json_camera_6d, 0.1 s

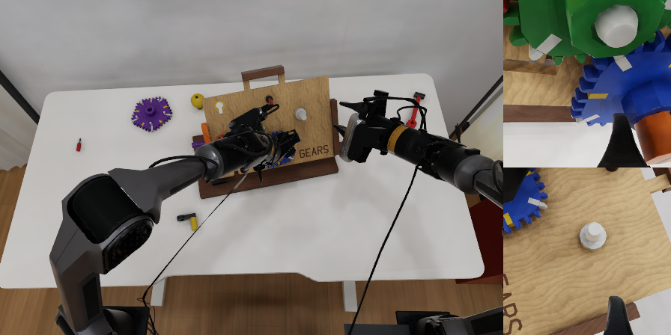R 195 -108 731, -53 -42 74, 18 -91 -38, 42. L 58 -35 809, 30 1 95, 87 -41 -27, 48. Camera 873, -6 -41 -91
{"right": {"position": [0.195, -0.108, 0.731], "rotation": [-0.828, 0.069, -0.557, 0.182, -0.905, -0.383], "gripper": 0.042}, "left": {"position": [0.058, -0.035, 0.809], "rotation": [-0.390, -0.911, 0.136, 0.869, -0.413, -0.272], "gripper": 0.048}}

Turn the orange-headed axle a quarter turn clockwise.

{"right": {"position": [0.235, -0.128, 0.734], "rotation": [-0.853, -0.138, -0.503, 0.357, -0.858, -0.370], "gripper": 0.042}, "left": {"position": [0.060, -0.030, 0.808], "rotation": [-0.205, -0.979, 0.020, 0.957, -0.205, -0.204], "gripper": 0.049}}
